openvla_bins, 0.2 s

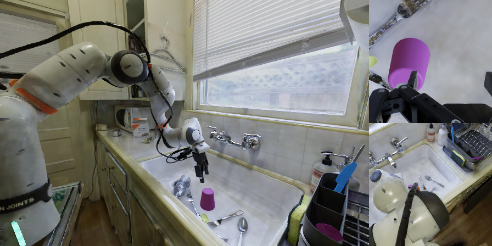R 115 310 821, 24 97 7, 40 -17 90, 84. Camera 566, 0 -98 -18

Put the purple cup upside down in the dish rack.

129 134 105 128 111 126 255
